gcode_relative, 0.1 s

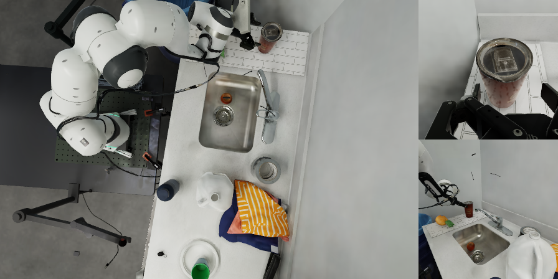R 640 454 134, 82 9 -57, 7 -100 -6, 87. Camera 468 -71 1131, -2 6 -100, 100 7 -1

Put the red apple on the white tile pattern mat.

G91 G1 X-5.1 Y-9.8 Z-3.2 A1.2 B2.4 C-2.9 S87.6
